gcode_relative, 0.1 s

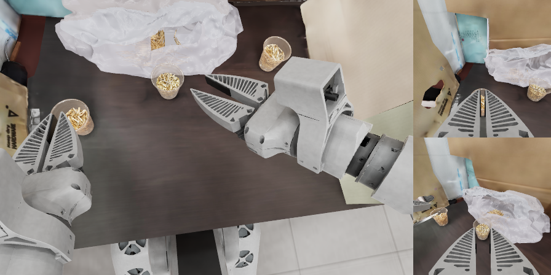R 488 -24 137, 63 58 -52, 67 -74 0, 29. L 448 213 121, 85 13 -51, 14 -99 -1, 8. Camera 309 40 478, 26 -16 -95, -11 -98 13

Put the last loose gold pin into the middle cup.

M2
